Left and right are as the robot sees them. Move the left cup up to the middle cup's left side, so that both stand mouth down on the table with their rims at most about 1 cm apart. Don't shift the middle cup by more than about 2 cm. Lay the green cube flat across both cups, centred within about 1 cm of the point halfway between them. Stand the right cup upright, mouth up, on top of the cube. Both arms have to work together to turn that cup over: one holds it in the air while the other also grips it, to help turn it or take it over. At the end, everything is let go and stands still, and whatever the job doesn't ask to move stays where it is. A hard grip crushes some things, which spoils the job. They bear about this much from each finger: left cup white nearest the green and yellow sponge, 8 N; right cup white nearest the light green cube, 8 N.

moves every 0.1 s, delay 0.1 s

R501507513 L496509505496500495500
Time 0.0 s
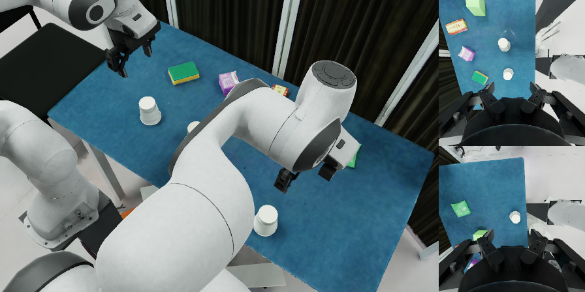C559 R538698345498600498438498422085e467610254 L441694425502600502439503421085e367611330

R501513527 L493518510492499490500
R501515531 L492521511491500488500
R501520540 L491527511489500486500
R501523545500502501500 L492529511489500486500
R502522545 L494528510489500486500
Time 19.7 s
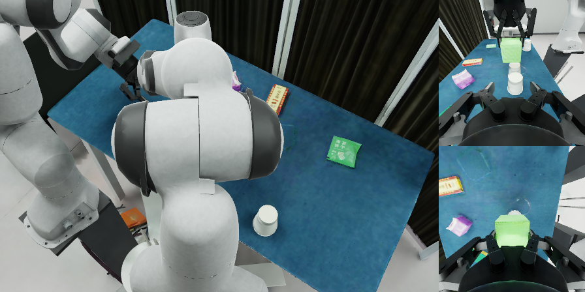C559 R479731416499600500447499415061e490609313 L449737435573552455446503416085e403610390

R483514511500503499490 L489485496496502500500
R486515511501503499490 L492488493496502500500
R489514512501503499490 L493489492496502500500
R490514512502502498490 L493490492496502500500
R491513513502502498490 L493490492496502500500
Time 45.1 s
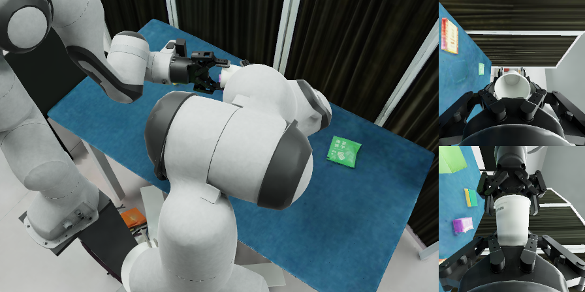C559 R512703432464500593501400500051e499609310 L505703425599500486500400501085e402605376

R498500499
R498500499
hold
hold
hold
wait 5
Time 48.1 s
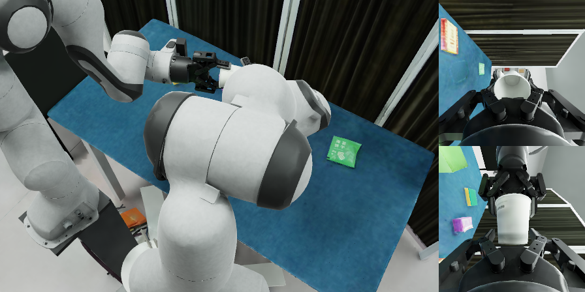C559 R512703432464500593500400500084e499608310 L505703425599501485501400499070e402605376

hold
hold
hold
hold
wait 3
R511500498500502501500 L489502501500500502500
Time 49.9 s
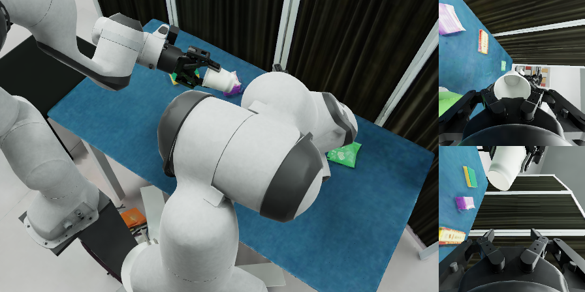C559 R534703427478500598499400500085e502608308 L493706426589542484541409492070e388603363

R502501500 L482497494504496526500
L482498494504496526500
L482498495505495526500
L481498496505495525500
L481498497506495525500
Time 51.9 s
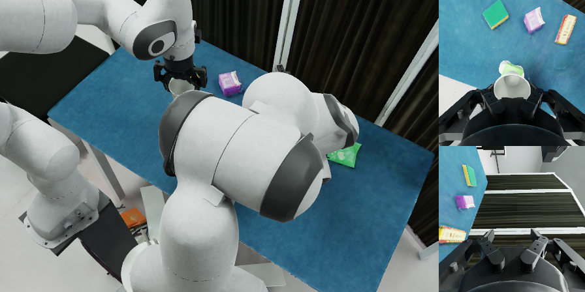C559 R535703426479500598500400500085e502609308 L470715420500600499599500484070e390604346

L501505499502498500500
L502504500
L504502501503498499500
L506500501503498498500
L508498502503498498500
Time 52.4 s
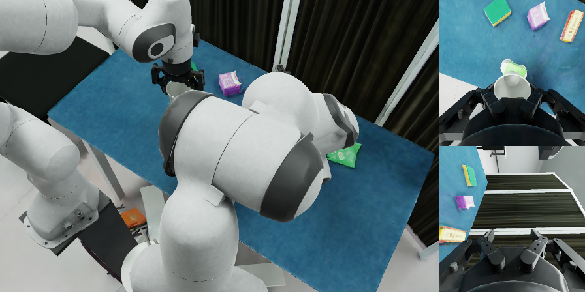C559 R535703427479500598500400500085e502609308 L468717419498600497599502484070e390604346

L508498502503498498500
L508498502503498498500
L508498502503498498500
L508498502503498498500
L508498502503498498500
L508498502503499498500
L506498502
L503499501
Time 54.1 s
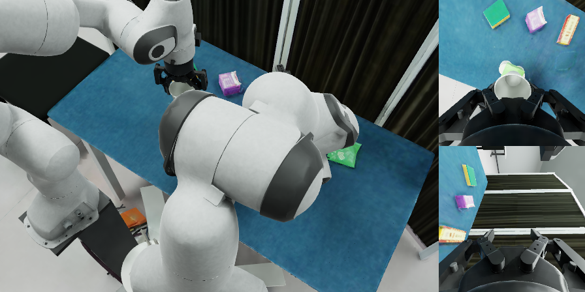C559 R535703427479500598500400500085e502609308 L470716419500600500599500485070e391604346

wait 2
L500506499
L499512498
L499516497
L500517497
L501513498499500500515
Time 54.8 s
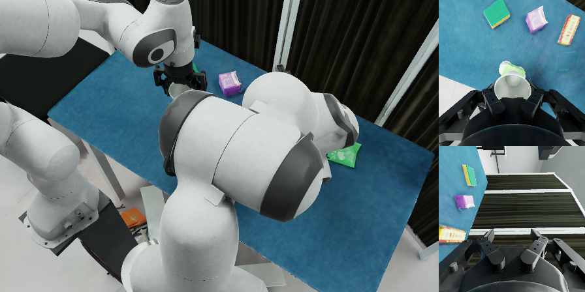C559 R535703427479500598500400500085e502609308 L470719419500600501599500485070e391604346

L502508499499500500515
L502505500499500500511
L502503500
L502502500
L502502500
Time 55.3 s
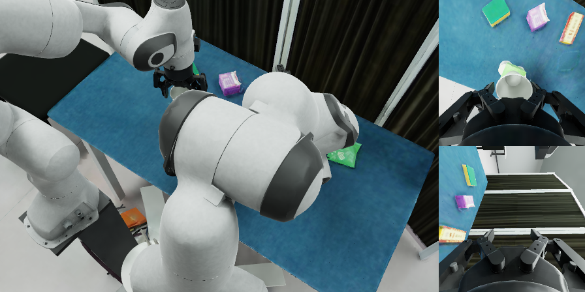C559 R535703427479500598500400500085e502609308 L470721419500600501599500485085e392603347

L502502500
L502502500
L502502500
L502502500
L502502500
L502491500
L502481500
L502463500
L499448498
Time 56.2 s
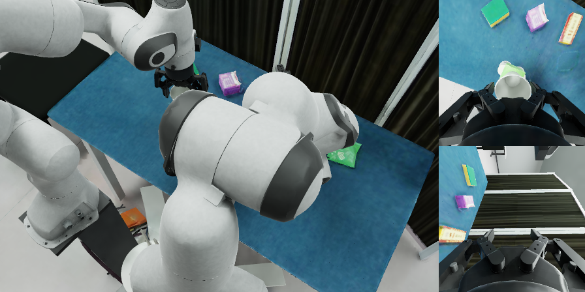C559 R535703427479500598500400500085e502609308 L471720419500600501599500485085e391603347

L497438497
L495435497
L494452496
L493470496
L493485495
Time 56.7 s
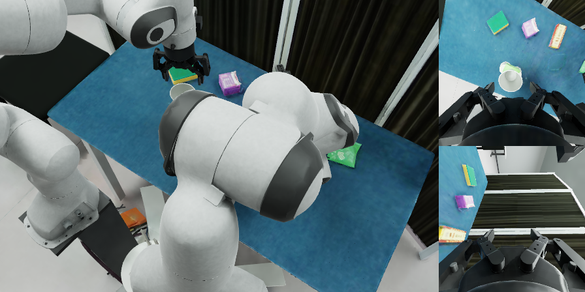C559 R535703427479500598500400500085e502609308 L472703420501600502599500485085e387605341

L493493495497500501500
L493495495497500501500
L494494496497500501500
L494494496
L494494496
L494494496
L494494496
L496494496
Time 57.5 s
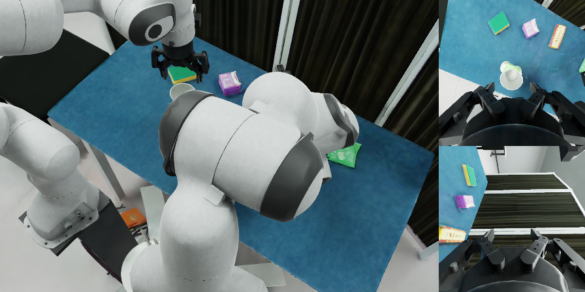C559 R535703427479500598500400500085e502609308 L471701420500600501599500486085e387605340

L498494497
L499496497
L500497497
L500498497
L500498498
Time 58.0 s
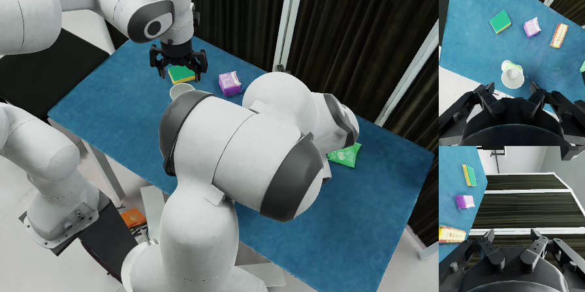C559 R535703427479500598500400500085e502609308 L470700419499600500599501486085e386605340

L500498498
L500498498
L500498498
L500498498
L500499498
L501499498
L501500498
L501500498
L501500498
L501500498
L501500498
L501500498
L501500498
L501500498
hold
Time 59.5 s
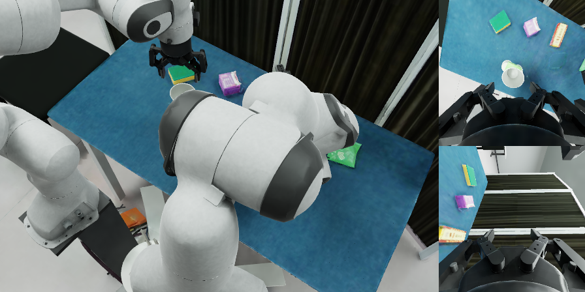C559 R535703427479500598500400500085e502609308 L470700419500600500599500486085e386605339

hold
hold
hold
hold
hold
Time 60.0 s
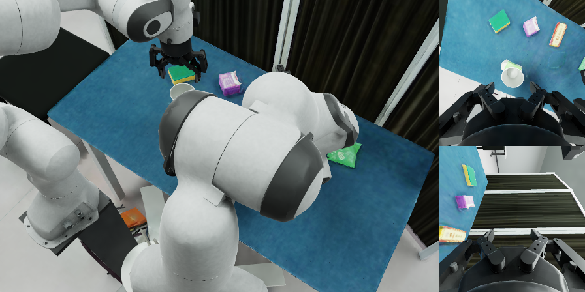C559 R535703427479500598500400500085e502609308 L470700419500600500599500486085e386605339

done
